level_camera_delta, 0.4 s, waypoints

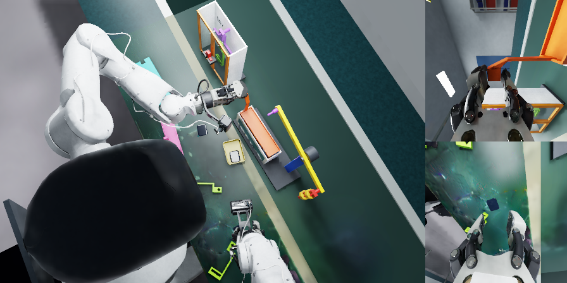R 113 1106 -41, -3 97 25, 99 0 13, 50. L 104 997 415, 97 0 26, 0 100 -1, 28. Camera 1213, 0 97 23, 100 0 0

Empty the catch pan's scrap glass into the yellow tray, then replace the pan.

R500500500500500500499 L502511502500500500472
